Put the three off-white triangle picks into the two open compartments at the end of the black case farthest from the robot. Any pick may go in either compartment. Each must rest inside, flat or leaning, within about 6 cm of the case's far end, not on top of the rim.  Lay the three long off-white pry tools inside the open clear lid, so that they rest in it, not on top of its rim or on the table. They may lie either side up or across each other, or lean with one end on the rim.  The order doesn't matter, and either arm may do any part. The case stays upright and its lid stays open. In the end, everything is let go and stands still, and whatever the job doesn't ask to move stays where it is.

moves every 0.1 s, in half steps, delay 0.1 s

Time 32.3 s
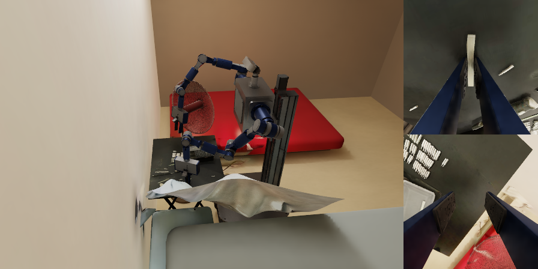C535 R455799688487598486438503579046e503671734 L479819572501600497406502535010e544767580

hold
L501486507
L499472511
L496464551503514497491
L495460592504526495491
L496464619506534492491
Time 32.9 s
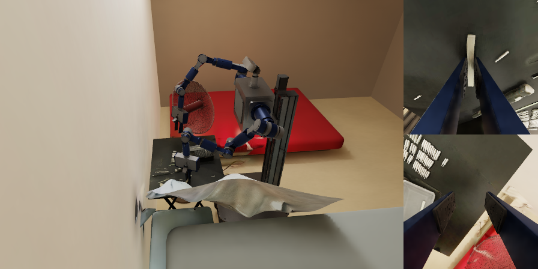C535 R455799688487598486438503579046e503671734 L480815580503600499409503541010e543764583

L497470631509540491491
L505472632512546492491
L513474634512548492491
L521476635513548495491
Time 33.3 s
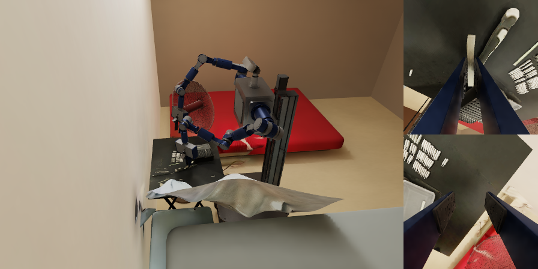C535 R455799688487598486438503579046e503671734 L481809607510599504426505568010e539754593

L525478633515548496491
L534492630514546498491
L539500630513542500491
L543508626513536500491
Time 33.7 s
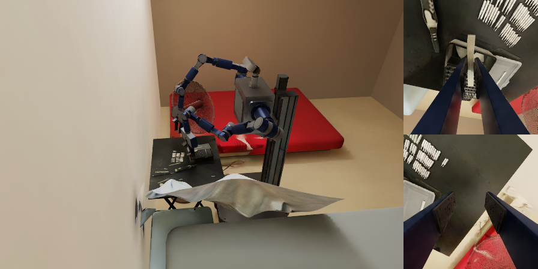C535 R455799688487598486438503579046e503671734 L487805636515599509455498589010e539745602

L545516618513532500491
L534528588509522500491
L523538559504514502491
L511534529502508501491
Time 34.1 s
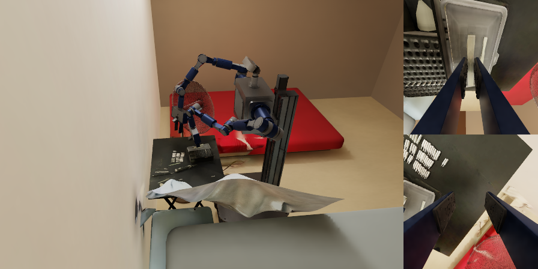C535 R455799688487598486438503579046e503671734 L496811658518597514474491596010e541740608

L505526509
L499512502500500500514
L500504500500500500511
L500500500500500500505e495508491
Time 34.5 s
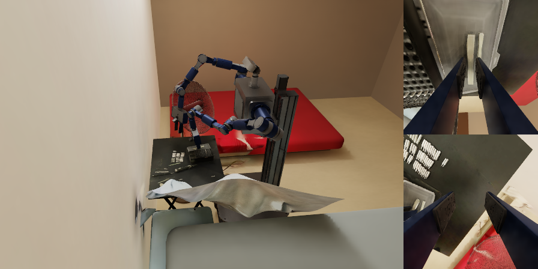C535 R455799688487598486438503579046e503671734 L496815661518598514477491597022e540739608

Le495508491
hold
hold
hold
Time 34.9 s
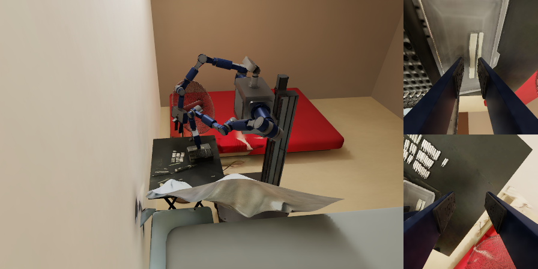C535 R455799688487598486438503579046e503671734 L497815661518597514477491597021e539739607

L495484496
L491468491
L459462461498502508500
L430460432497504516500
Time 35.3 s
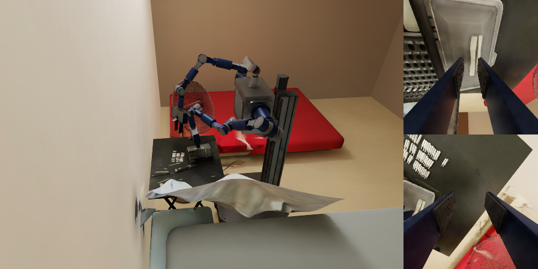C535 R455799688487598486438503579046e503671734 L494811659517598514477490597021e538739606

L411470415494506522500
L403482405492508523500
L398494400490508526500
L398504402491510529500
